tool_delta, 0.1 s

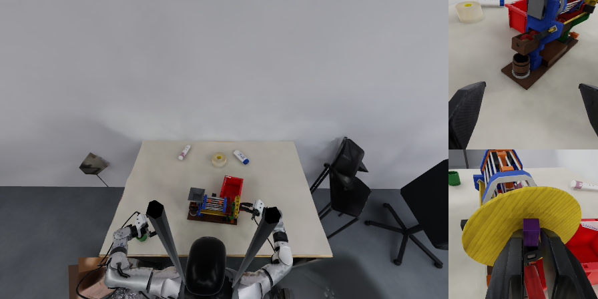R 99 894 392, -92 15 37, 36 -9 93, 12. L -302 893 320, 78 32 53, 57 -2 -82, 81. Camera 1061, 1 76 65, 100 -1 0

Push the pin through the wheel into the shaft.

R494499501500499502488 L500500500500500500501
